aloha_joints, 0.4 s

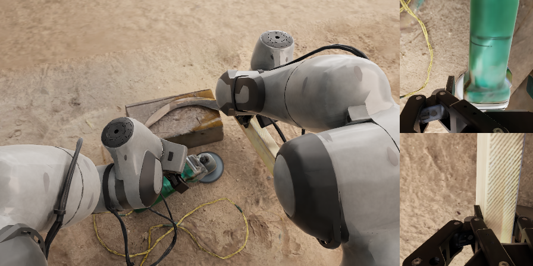R joints 4 18 -10 -123 7 143 -25, 582 -302 119, 6 3 -100, -25 97 1, 31. L joints -5 17 -26 -137 -19 167 59, 476 -56 91, 13 -30 -94, 94 35 2, 86. Camera 59 -30 963, 52 -12 -85, -22 -98 0
[-0.084, 0.303, -0.455, -2.392, -0.327, 2.919, 1.037, 0.99, 0.071, 0.308, -0.168, -2.148, 0.128, 2.500, -0.428, 0.36]

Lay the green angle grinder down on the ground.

[-0.105, 0.432, -0.430, -2.371, -0.300, 3.024, 1.049, 0.99, 0.070, 0.328, -0.166, -2.139, 0.131, 2.501, -0.429, 0.00]
